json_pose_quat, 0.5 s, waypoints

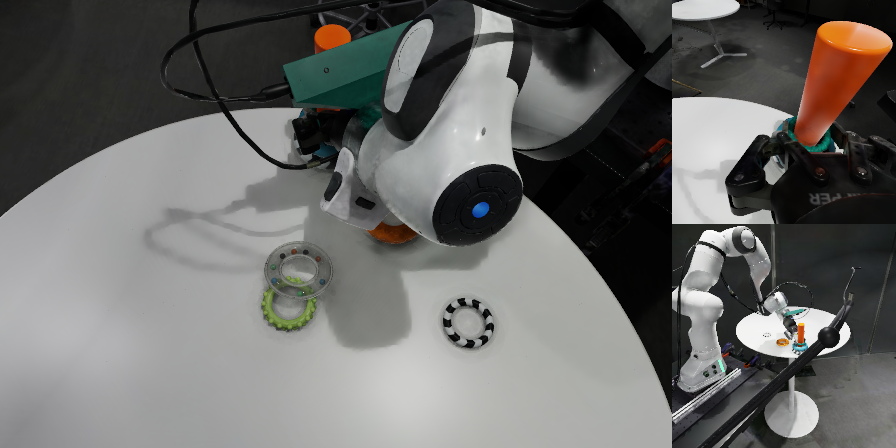R 452 -250 75, -27 -77 -58, -95 31 3, 63. Camera 729 62 573, -30 -32 -90, -75 66 1
{"arm": {"position": [0.452, -0.250, 0.075], "rotation": [0.379, 0.526, -0.716, 0.257], "gripper": 0.063}}

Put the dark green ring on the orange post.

{"arm": {"position": [0.457, -0.250, 0.070], "rotation": [0.368, 0.522, -0.722, 0.265], "gripper": 0.088}}
